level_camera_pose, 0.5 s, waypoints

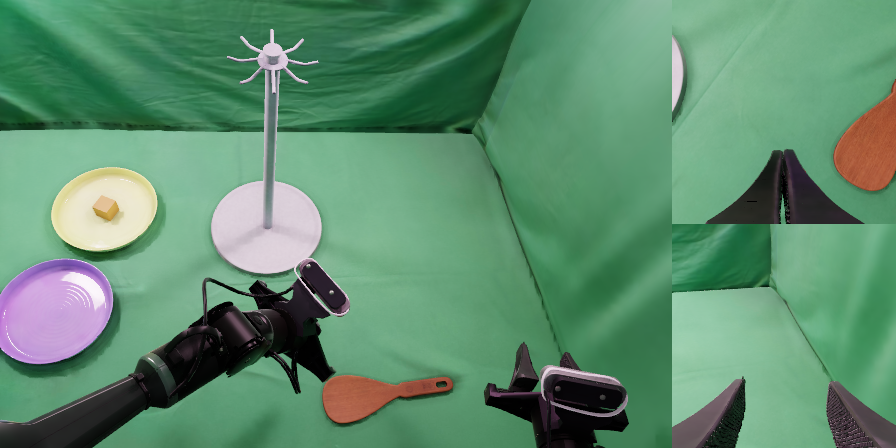R 347 641 210, 19 35 92, 98 -6 -18, 50. L 45 739 281, 39 84 38, 65 4 -76, 0. Camera 878, 10 84 53, 99 -11 0
R587660302519535592598494482050 L511685320539584538565504424000

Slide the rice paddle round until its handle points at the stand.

R587659303519535592598494482050 L526699317538588527558500418000
